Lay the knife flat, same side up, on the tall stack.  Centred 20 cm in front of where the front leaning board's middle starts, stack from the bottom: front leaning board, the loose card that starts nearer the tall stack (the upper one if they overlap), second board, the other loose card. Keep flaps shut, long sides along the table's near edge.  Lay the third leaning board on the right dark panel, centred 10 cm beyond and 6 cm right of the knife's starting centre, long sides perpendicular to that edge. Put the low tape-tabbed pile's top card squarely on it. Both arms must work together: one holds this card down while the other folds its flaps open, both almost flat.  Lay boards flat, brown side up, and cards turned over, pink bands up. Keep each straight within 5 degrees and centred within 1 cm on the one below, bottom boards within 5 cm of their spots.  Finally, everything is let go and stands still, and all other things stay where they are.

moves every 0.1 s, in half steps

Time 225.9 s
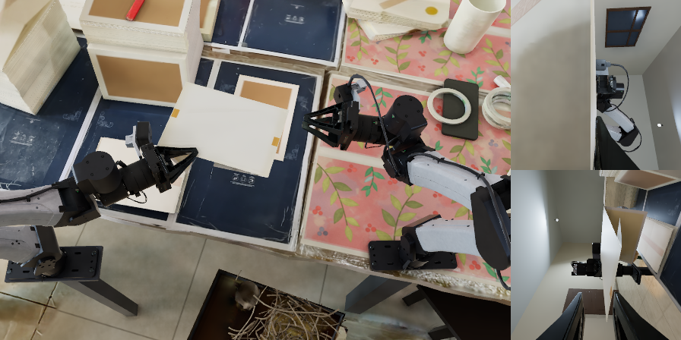C565 R529696374401497514498600505029 L471700356589504545505400499002

R592556571491520495500 L504478503509498522498
R581554553490516496500 L505448505516500527498
R542548515490508496505 L507424507525500534498
R511546492488504498505 L507418507530500539498
R482540471490502498507 L513422510548504540498
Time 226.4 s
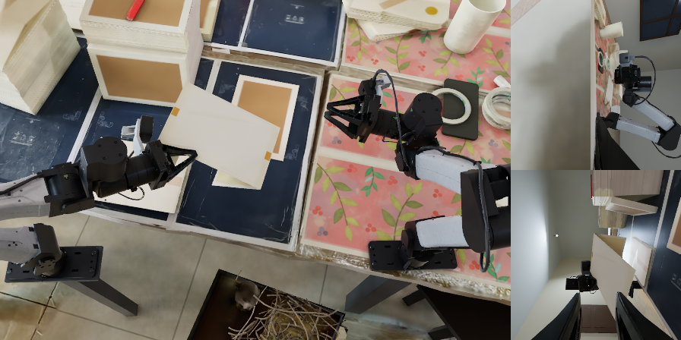C565 R539702382403498524499600504034 L471699356584530545537407494002

R469536465492502499505 L518428513563510538498
R459530463494504499507 L525448520588516536498
R460524468496508499505 L531468525608522533498
R462524472496510497507 L523482522626520536498
R464524474496512497505 L510514514633514545498
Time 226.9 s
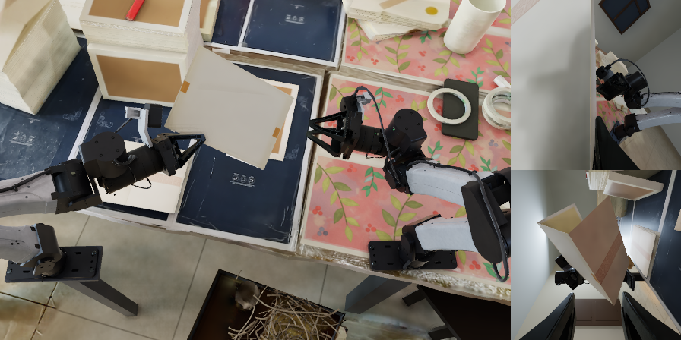C565 R529704372402498520499600503045 L476688358586512549544434439002

R467528477496512497507 L498528510635506553498
R469532479496512497505 L491526509637498556498
R480528487496512497500 L489534517635494567498
R489528494497512495500 L490544525632490577498
R497526504495512495500 L495552530629492585498
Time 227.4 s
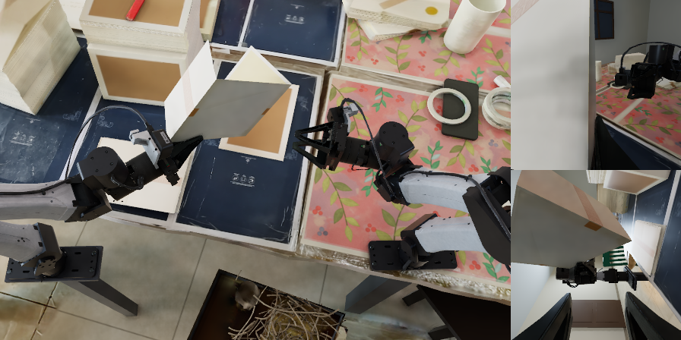C565 R522706367402498521498600502050 L474694361585497553553517417002

R503524505497510495500 L499554530628494589498
R505522505497508495500 L500556528626496590498
R506524503497506495500 L498554528626498588498
R506524501497504495500 L496552526623502584498
R506522499497504495500 L494552523617502583498
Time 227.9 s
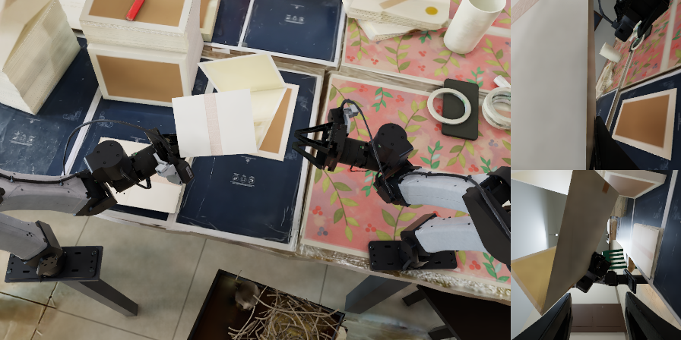C565 R522707367403499524499600501050 L473705368583502555523589462002

R504518501 L496542516595504567498
R502510500 L496528510575506550498
R500508500 L499514506546506529498
R500506500 L502510502526504516498
R500504500 L502506500511502508498
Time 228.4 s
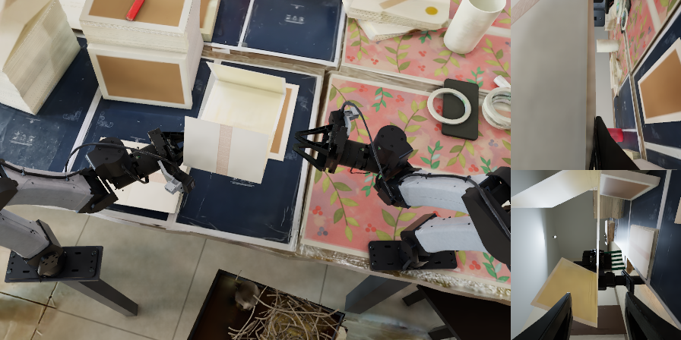C565 R523708367403500525500600501050 L472709370584503554498600498002

L500506502
L500504502
L500504502
L500504502
L500504502
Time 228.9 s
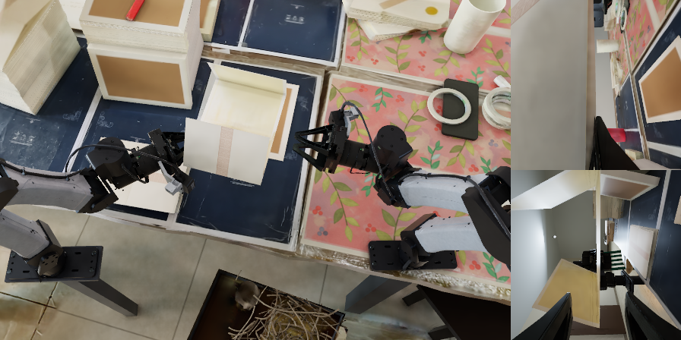C565 R523708367403500525500600501050 L472710370584503554496600500002

L500504502
hold
hold
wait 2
R491502503
R483502503
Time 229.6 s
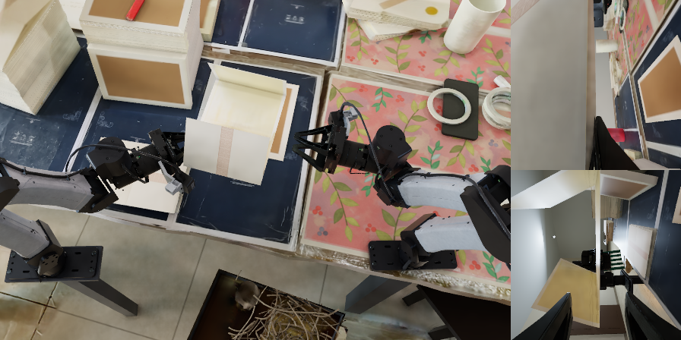C565 R522710367403501525501600500050 L472710370584504554496600500002

R466502509501500504500
R453494515503500507500
R448494522
R447482526503504507500
R456474526505504509500
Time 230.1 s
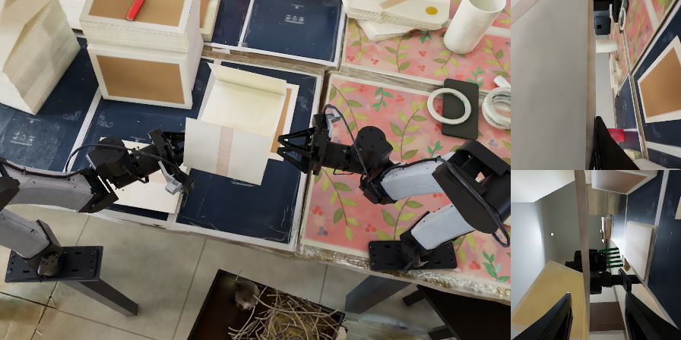C565 R513713368403501523501600500050 L472710370584504554496600499002

R460474522503504507500
R468474521503504507500
R471472518503504507500
R479478517501504506488
R484476514503504507488
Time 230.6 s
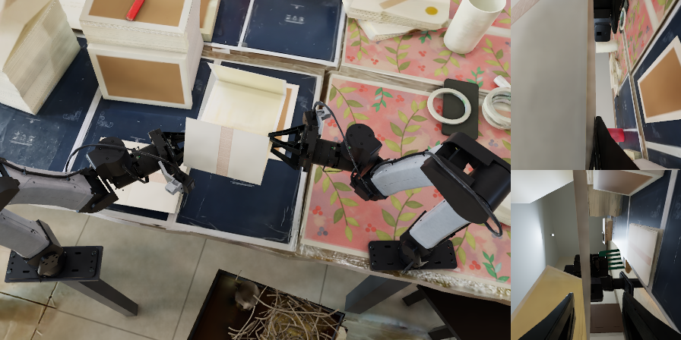C565 R509713370403501524501600500042 L472710370584504554496600499002

R490478513503502507476
R490474511503502507482
R490474511503502507491
R493476509501502506500
R493482507
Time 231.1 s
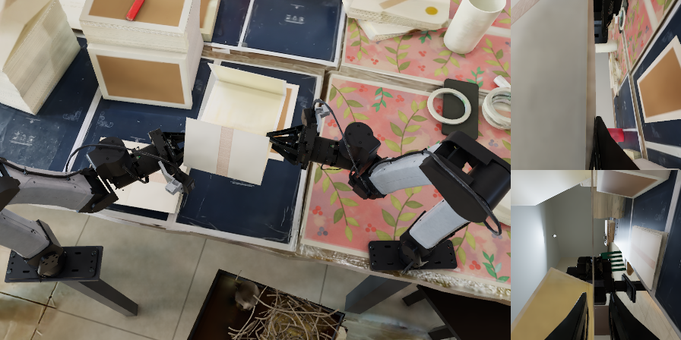C565 R508711371403499525499600501022 L472710370584504554496600499002

R495490503
R498492502500500502486
R500496500500500500486
R500498500500500500495
hold
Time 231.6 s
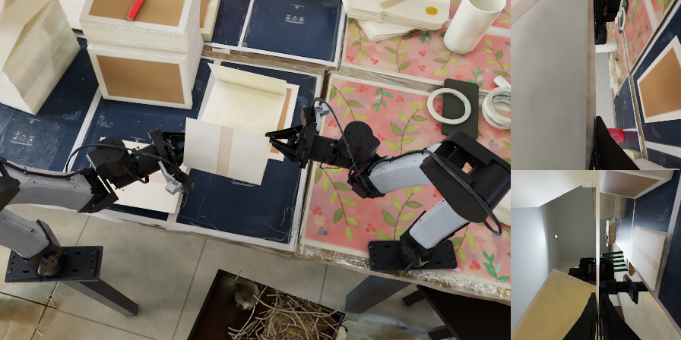C565 R507710371403498525499600501006 L472710370584504554496600499002

hold
hold
R500498500500500500494
R500498500502500500494
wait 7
L500498500500500500514
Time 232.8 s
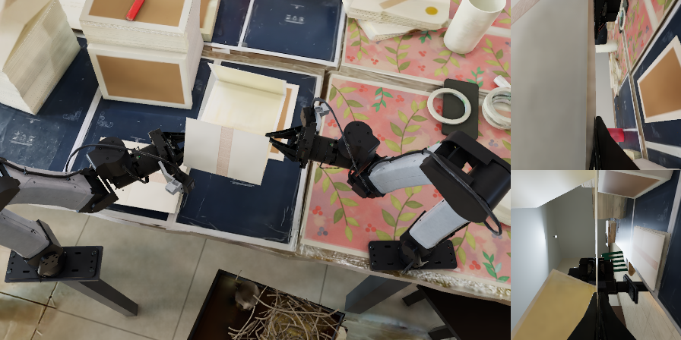C565 R507710371403499525499600501002 L472710370584504554496600499004

L500498500500500500507
hold
hold
hold
hold
hold
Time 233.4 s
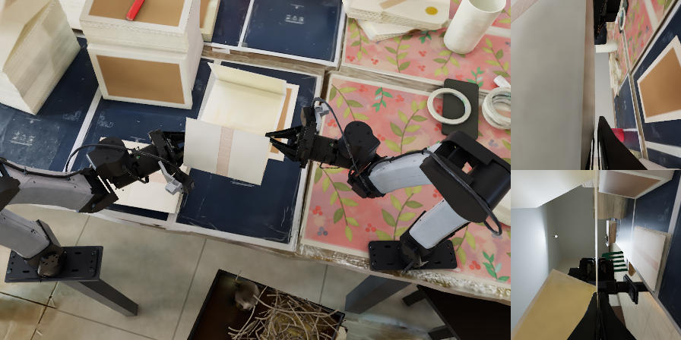C565 R507710371403498525499600501002 L472710370584504554496600499008

L496498499500500500513
L494498501500500500513
L475500506500500500512
L458506510500502502506
L442510509
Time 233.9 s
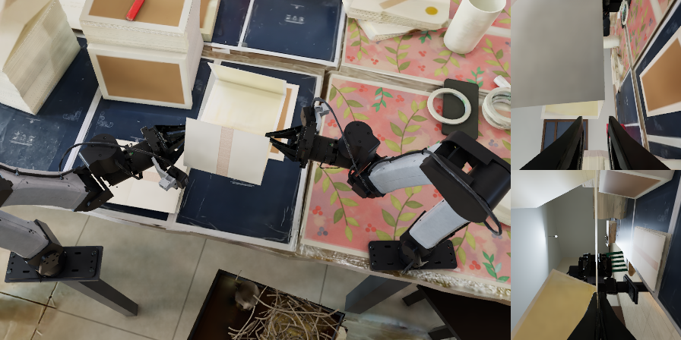C565 R507710371403498525499600501002 L467709373583503556497600500025

L436512506499504504500
R504506515499498496499 L435512502499506504500
R506514529498498490499 L435512502499508504500
R515532563495496479499 L446512498499510504500
R525546589494494471499 L459514492499510504500
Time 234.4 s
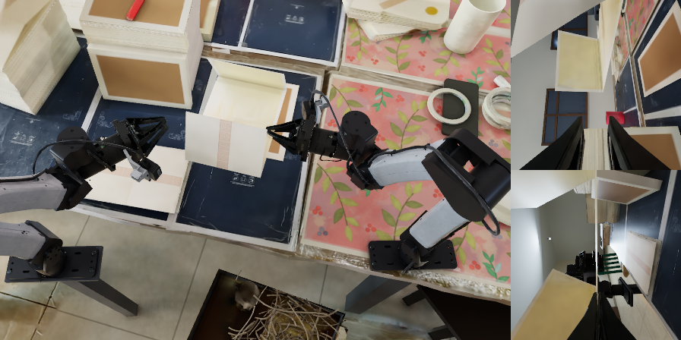C565 R508713378404507527506600498002 L452709377582503558497600500025

R530554606495492465499 L483514491493510503500
R531556604497486465499 L500514498486508502500
R531552602499484467499 L523512522456502495496
R531550600501482468499 L539500547433496488500
R526550581504482474499 L555478563412486478492
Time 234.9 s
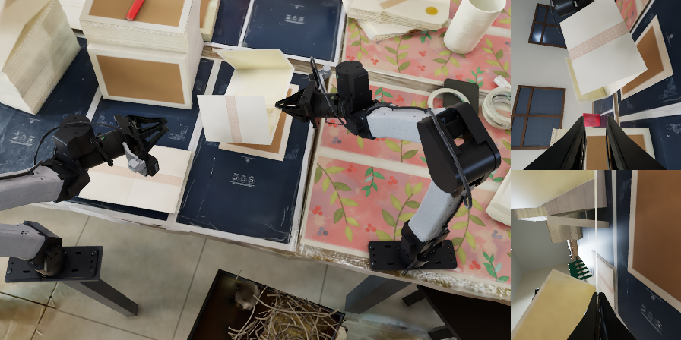C565 R515724403409535523533594489002 L453713380582520554496596472020

R522548566507484481499 L562478568396476476494
R515554537506486489499 L562478556391466475492
R511560518503490494499 L557474549388458477494
R510554502500492500499 L547472536392448479494
R508544499496494501499 L542468527396442482500
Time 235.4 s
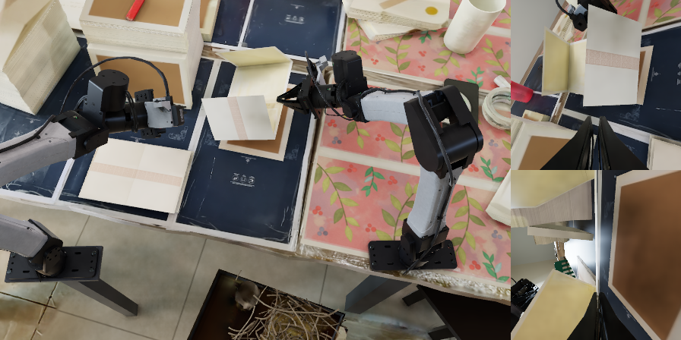C565 R515732410411540520540592496002 L462711388572554544515549414008

R511534494492496501499 L532466513403438485500
R513530492490496500499 L525466506411434488500
R513524492492498501499 L518470503432444492493
R513524492492498501499 L518476503453454493493
R513526492490498500499 L513488506474470496500
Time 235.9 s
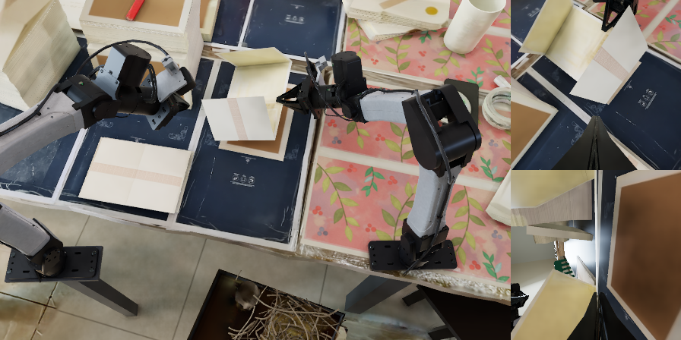C565 R515733411410540520540592497002 L464705387560573534548502412000

R513526492490498500499 L515496506488484498500
R511524492490498500499 L513500506496492499500
R508520489492498499499 L514500504
R504514490 L514500504
R501508494 L514500504
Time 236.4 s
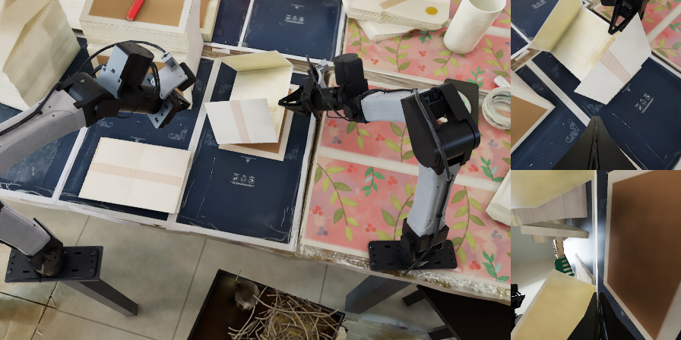C565 R517735410410540518540592495002 L465705388558573535553498415000

R501504496 L512500504
R500504498 L508500501
hold
hold
hold
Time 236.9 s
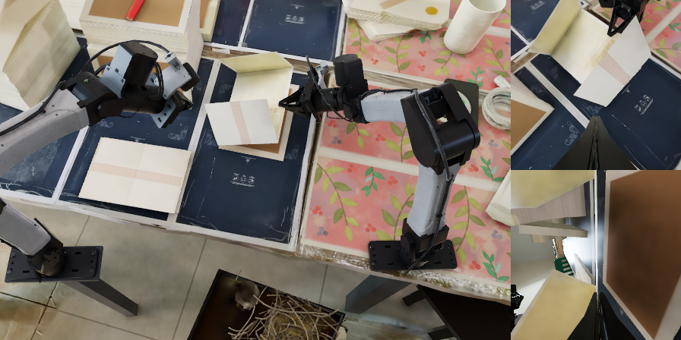C565 R517736409410540517540591494002 L466705388558574534552499415000

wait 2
R502504500
R502506502
R502512502
R503518505502500500499
R503516505
R503514505
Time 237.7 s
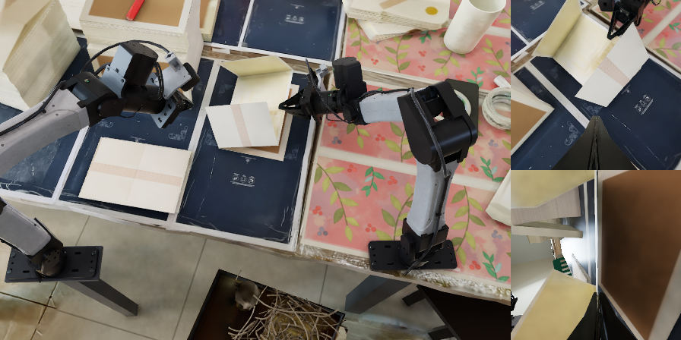C565 R517739409410541517541591493002 L466705388558574534552499415000

R503508505504500501514
R501502504
R502500502
R502498502502500500495
R502498502502500500505
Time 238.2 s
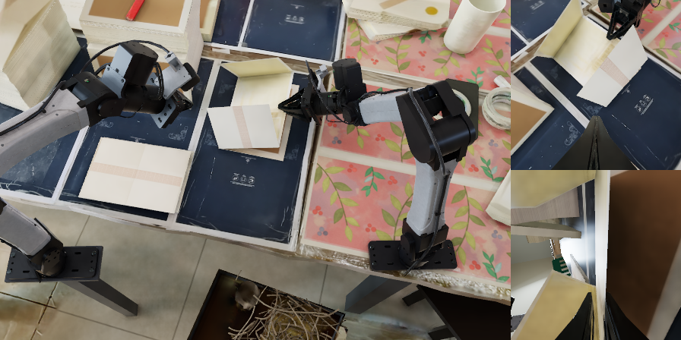C565 R517740410410541517541591494013 L466705388558574534552499415000

R502498502502500500507
R502498502502500500520
R502498502502500500516
R500500502502500500526
R498500502500500500519
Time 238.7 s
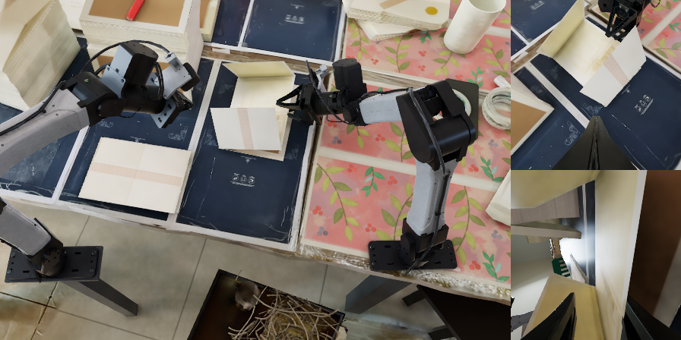C565 R518740410410541517541591495047 L466705388558574534552499415000

R496500501500500500527
R496500501500500500519
R496502501500500500527
R496502501500500500518
R504500501500500500517
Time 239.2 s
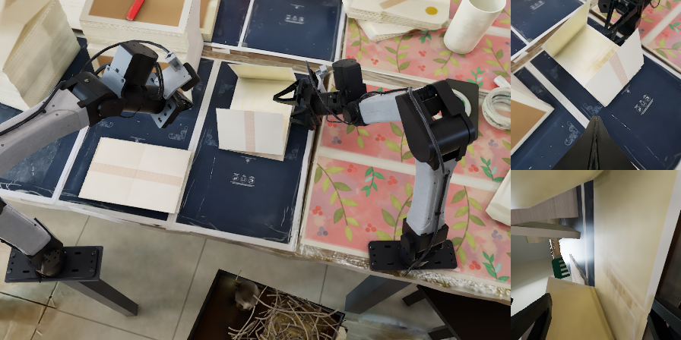C565 R518741410411541517541591494089 L466705388558574534552499415000

R512498500502500500509
R525496496502500500505
R536492491
R536474491
R530452492506498503500
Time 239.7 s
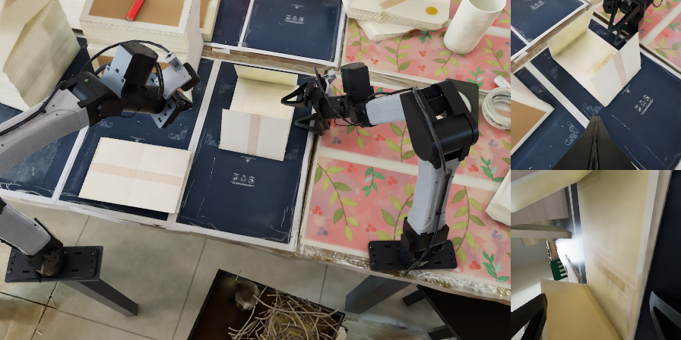C565 R524744409412544517542590490095 L466705388558574534552499415000

R515418496509496505500
R506402499511496506500
R497406504511496506500
R494410511515498506500
R494426515516498504500
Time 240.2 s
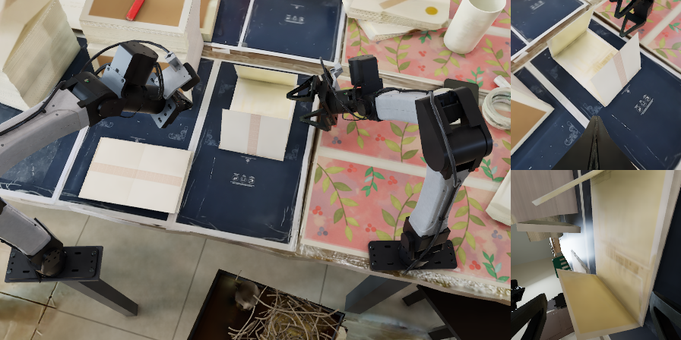C565 R526735407411543515542590490095 L466705388558574534552499415000

R494442513514500504500
R494450513514500504500
R496452514514500504500
R496452514514500504500
R494452513514500504500
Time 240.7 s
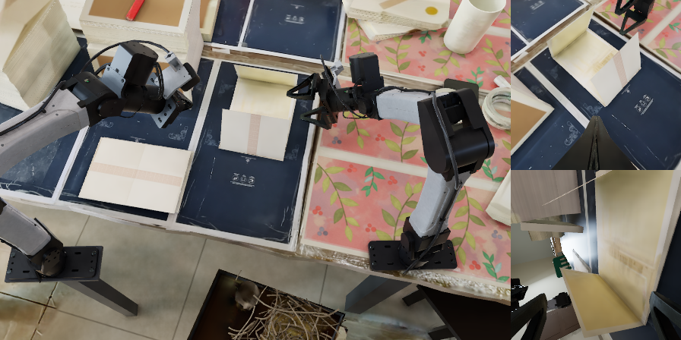C565 R526733407411543516542590491095 L466705388558574534552499415000

R496458512512500504500
R497474508506500503500
R498492502
hold
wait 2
R501504496509496495495 L506500513502502500500
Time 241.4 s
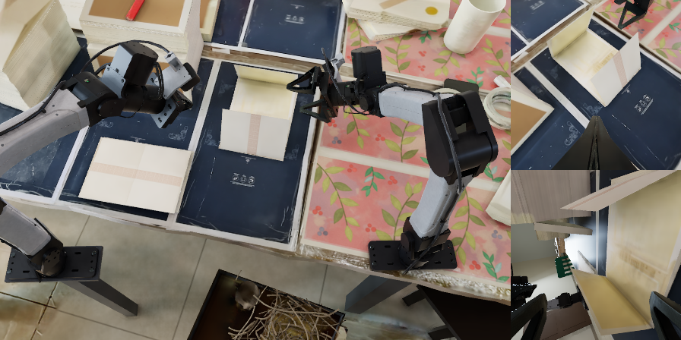C565 R525728409410541517541591496095 L467705388558574534552499415000

R501508494517492493495 L514502524504504501500
R504514488541480482481 L532508554508510503500
R505522483561470473483 L547512578512512504500
R507526481580460466474 L556522594516516504500
R511528479593454464481 L553530599517518505500
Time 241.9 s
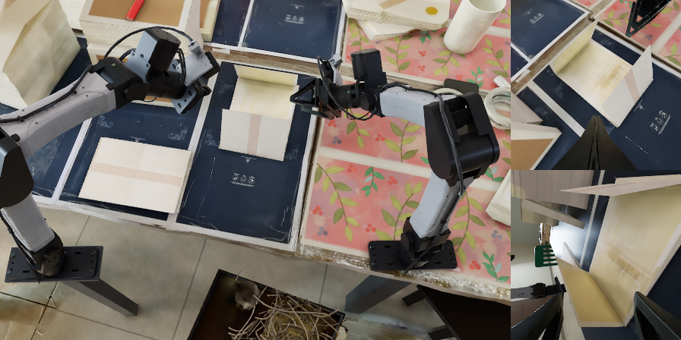C565 R527731406413546516549583526062 L477709401559573535547505412000

R510534475597446460473 L547538602517520505500
R509540467598442456481 L545542602517520505500
R510548459596436454473 L541554591515520506500
R515552456594432454482 L536562582515520506500
R517550458588432457478 L526570557509516509500
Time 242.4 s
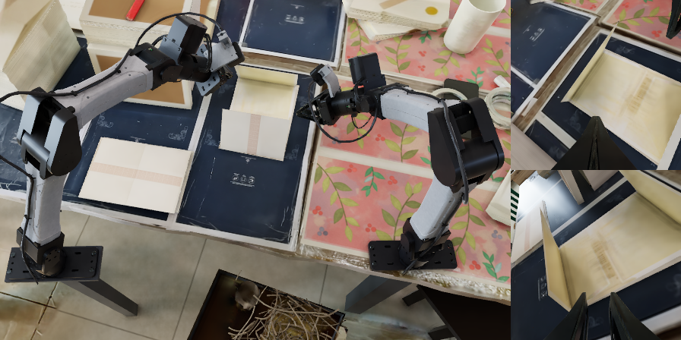C565 R529734402419557516544540581018 L488721420559572536537516408000

R517550458583432458486 L517576535502512510500
R514542464566442466486 L511578518496508514500
R511538467551454471493 L511578510494504513500
R508532475531470481500 L507582505492502515500
R506528477516482486500 L503586505492500515500
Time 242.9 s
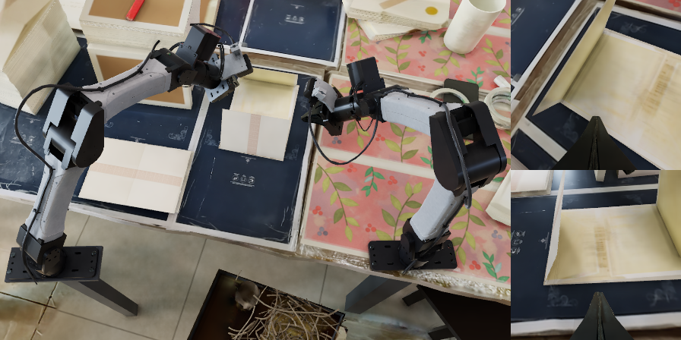C565 R531737399424563516520500598000 L490737424554578532533516407000

R504526476504490490500 L504584499494500513500
R504526476499494492500 L505580497495502509500
R501524478497496493500 L503566496497502506500
R501524478497498493500 L498562498
R501520482497498495500 L495554495
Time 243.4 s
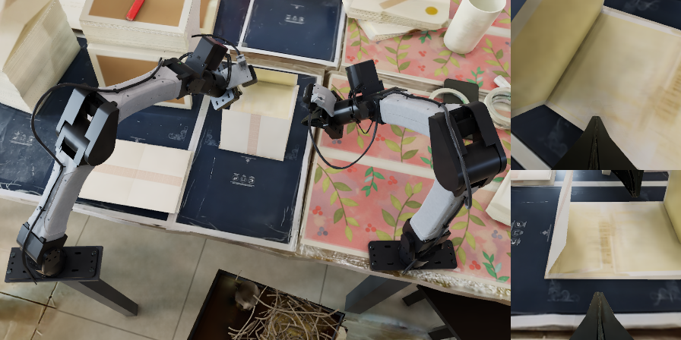C565 R532740397426566514517498599000 L492747425552580532532516407000

R502512490 L490558488495502505500
R501504496 L488560484493502507500
L486560484493502507500
L488552484493500507500
L488548484493500507500
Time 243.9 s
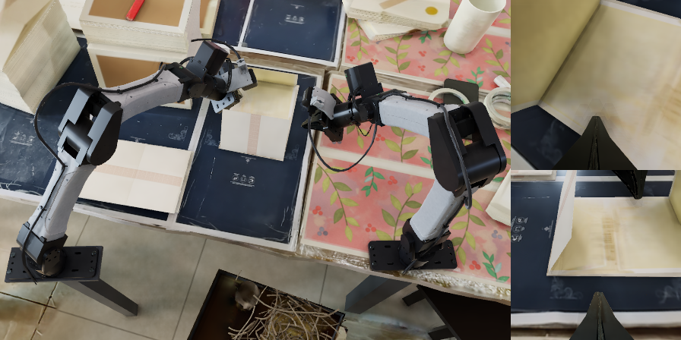C565 R532741396426566513517499599000 L492751425551580532532516407000

L488542486493502507500
L488540484493502505500
L490538486493502505500
L490538484493502505500
L492530487495502505500
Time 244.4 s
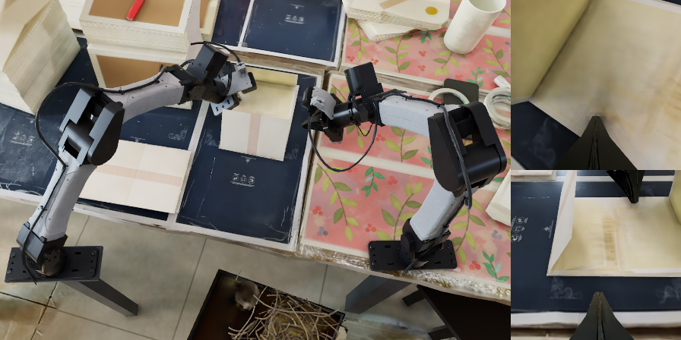C565 R532741396426566513517499599000 L491753424550581531532516407000

L493520491
L495518491
L493516491
L493516491
L495516491
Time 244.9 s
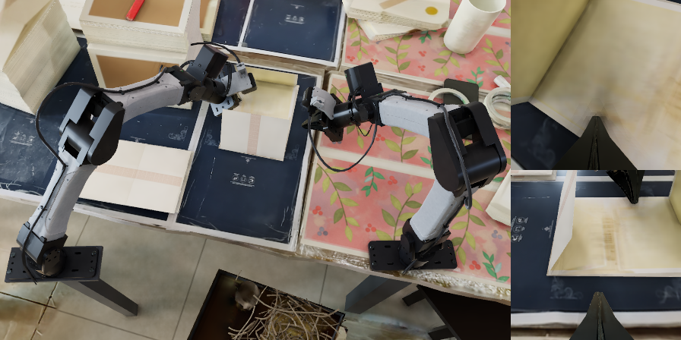C565 R532741396426566513517499599000 L492754424551580531531516407000

L493516491
L493516493
L495516491
L495516491
L495516493
L495516493
L495514493
L495514493
L495512493
L497512495
L497512495
L497512495
L497512495
L497512495
L497512495
L497512495
L497512495
L497512495
R483502503 L497512495
R466504509 L497512495
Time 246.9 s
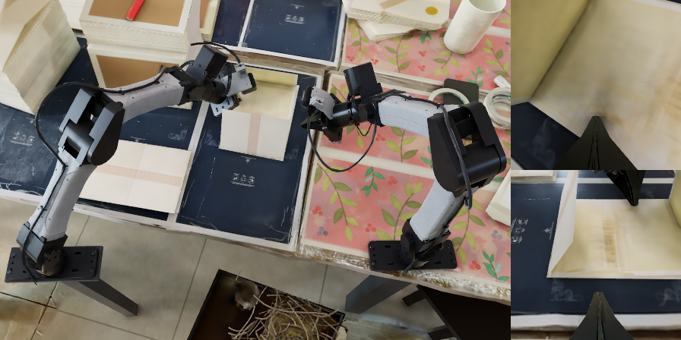C565 R530740396426566513516498599000 L492754424551580531531517407000

R432508510 L497512495
R408514516 L497512495
R413504499495506495500 L497512495
R434490482495510495500 L497512495
R458476457497512495500 L497512495
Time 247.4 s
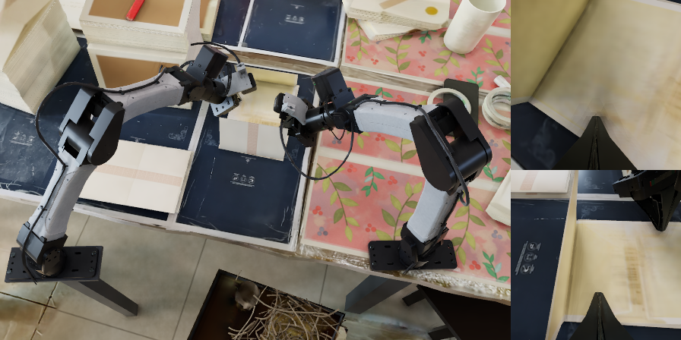C565 R514740390426566510513500599000 L492754424551580531531517407000

R473466441500510498500 L497512495
R485480425500510498500 L497512495
R488508419498510498500 L497512495
R494546424497510495500 L497512495
R496568433497512493500 L497512495
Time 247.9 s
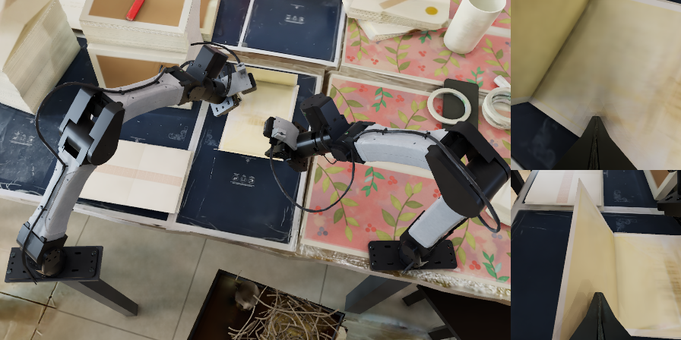C565 R508739372424564510512498599000 L492754424551580531531517407000

R501574454495512491500 L497512495
R505572470495512491500 L497512495
R507562493497512491500 L497512495
R511566496496510489500 L497512495
R510554502496508489500 L497512495
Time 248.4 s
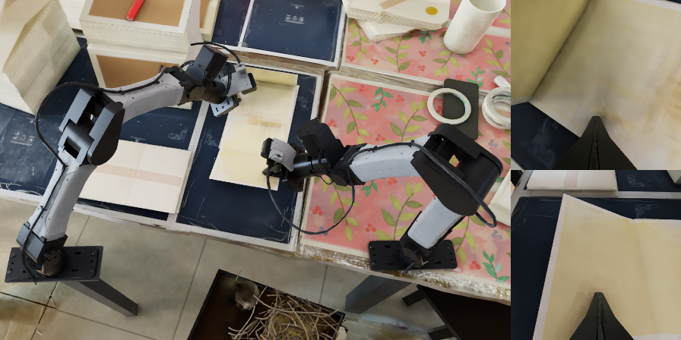C565 R507747365424563512515498599000 L492754424551580531531517406000

R510540504495506491500 L497512495
R509518505497506491500 L497512495
R509504507497504491500 L497512495
R509482520499506492500 L497512495
R504450539502506498500 L497512495
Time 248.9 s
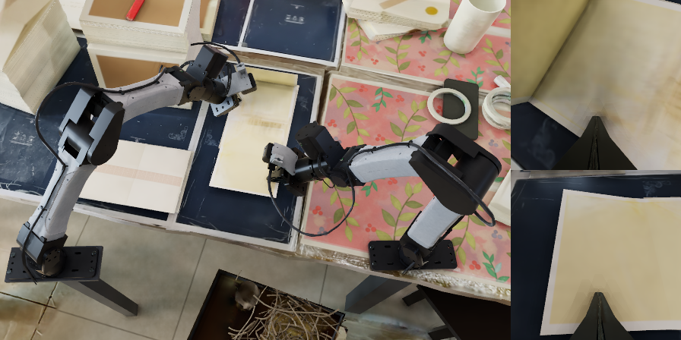C565 R510750363428569509515503599000 L492754424551580531531517406000

R499434585510508504500 L497512495
R501436622511508506500 L497512495
R512458648509508505500 L497512495
R517484654506506503500 L497512495
R525504656504506499500 L497512495
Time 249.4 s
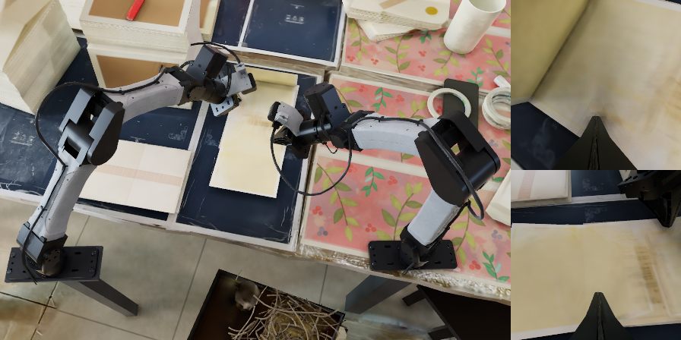C565 R513741388428567518525501597000 L492754424551580531531517406000

R525506654504504499500 L497512495
R523500655506504501500 L497512495
R522500657506504501500 L497512495
R524494647 L497512495
R525486637504500501500 L497512495
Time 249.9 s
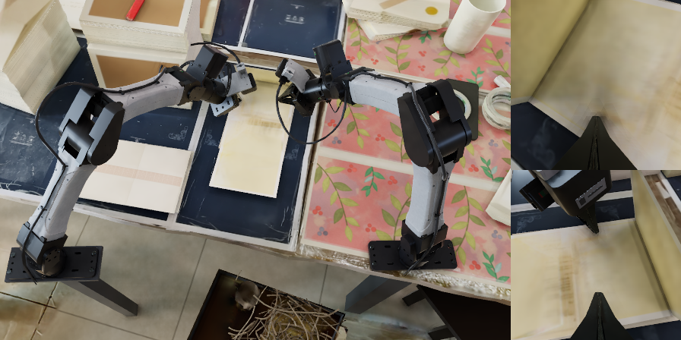C565 R517740418430568523531501595000 L492754424551580531531517406000

R523476627 L497512495
R522470621506496503500 L497512495
R522488617506496501500 L497512495
R524508617506496501500 L497512495
R524544609 L497512495
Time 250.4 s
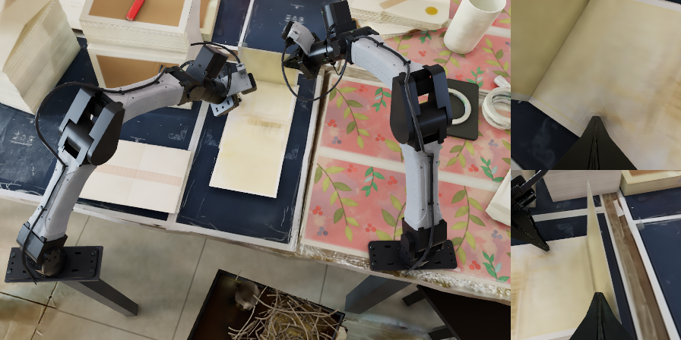C565 R520734441429566524532499595000 L492754424551580531531517406000

R525568599 L497512495
R525582577 L497510495
R521584558 L497512495
R518570539 L497512495
R514558528 L497512495
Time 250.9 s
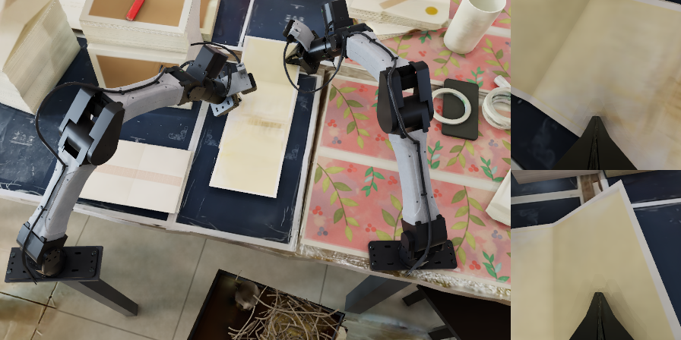C565 R522747452429567523531500595000 L492754424551580531531517406000

R514542524 L497512495
R515534523 L497512495
R517530519 L497512495
R517528519 L497512495
R518526517 L497512495
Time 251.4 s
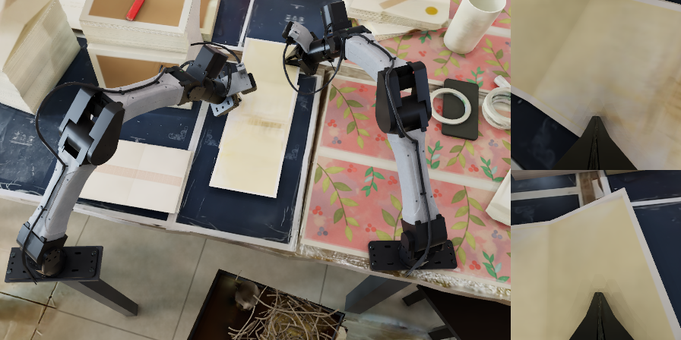C565 R522748453429566523530499595000 L492754424551580531531517406000

R518526517 L497512495
R518528517 L497512495
R518528517 L497512495
R516524513 L497512495
R509514507 L497512495
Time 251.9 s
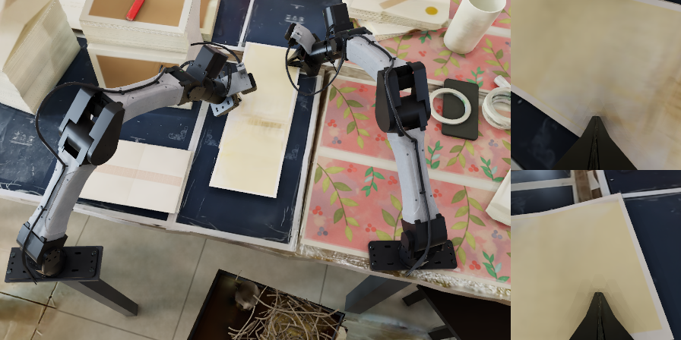C565 R524752454429567523530499595000 L492754424551580531531517406000

R501502504 L497512495
R498498502 L497512495
L497512495
L497512495
L497512495
L497512495
R498498500 L497512495
L497512495
R500496500 L497512495
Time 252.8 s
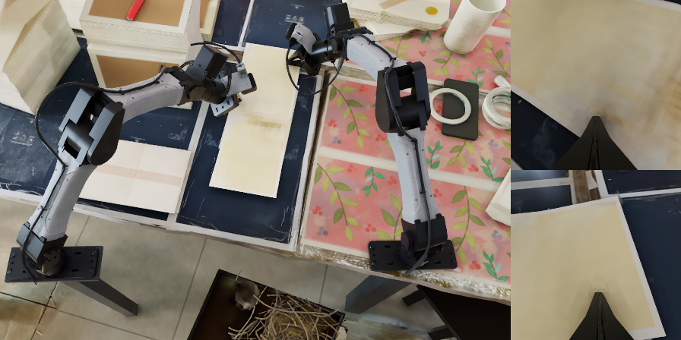C565 R524751455429566524530498595000 L492754424551580531531517406000

R500494500502500500500 L497512495
R500488500 L497512495
R500474500504500501500 L497512495
R500460502506500503500 L497512495
R500432502512500504514 L496510497
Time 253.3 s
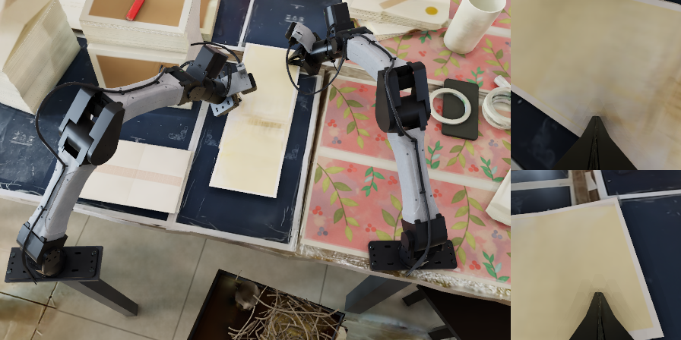C565 R524751455429566524530498595002 L492754424551580531531517406000

R502404502516500504506 L496508497
R519376485516498504507 L498504498498500500500
R537352467516498504500 L500500500
R561354434510496502521 L500494500500500500500
R578368413504494501518 L502486502502500498500
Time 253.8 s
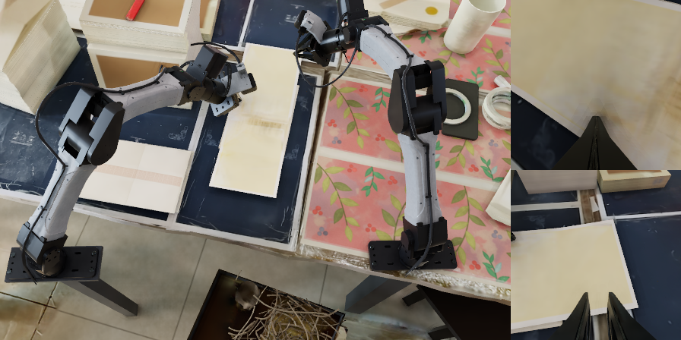C565 R530734450428565526529494595023 L492754424551580531531517406000

R581392393500494500525 L504474503505500497500
R577404382500492502517 L503460505507500495500
R568416371500492502524 L501430506509500491500
R563422366500490502517 L501400506512500488500
R558432363499490504523 L495356507513500482500
